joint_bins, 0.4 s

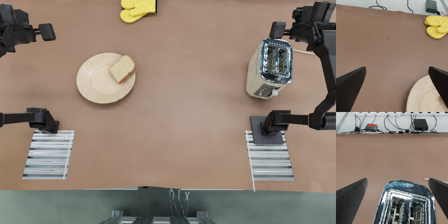R joints 0 69 75 -43 0 0, 351 -523 312, 79 0 -61, 1 -100 0, 86. L joints -4 67 70 -44 -1 -9, 340 503 275, 75 -4 -66, 4 -99 11, 86. Camera -274 -25 946, 36 -1 -93, 1 -100 2

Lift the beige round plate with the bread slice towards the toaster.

128 128 128 128 128 128 255 91 99 91 136 117 66 255
